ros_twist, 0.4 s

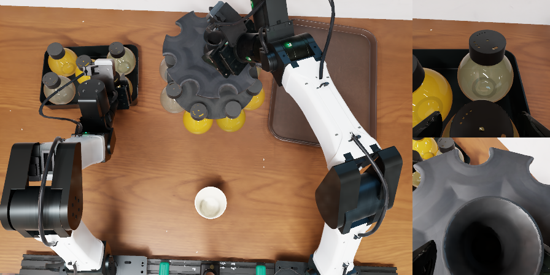R 485 6 240, 44 61 -66, 83 -56 3, 73. L 472 273 100, 90 6 -43, 6 -100 0, 56. Camera 37 26 905, 33 0 -94, 3 -100 2

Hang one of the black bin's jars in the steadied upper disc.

right_twist: {linear: {x: 0.000, y: 0.001, z: 0.002}, angular: {x: 0.00, y: -0.01, z: 0.00}}
right_gripper: {position: 0.072}
left_twist: {linear: {x: 0.000, y: -0.001, z: 0.000}, angular: {x: 0.00, y: 0.00, z: 0.00}}
left_gripper: {position: 0.056}
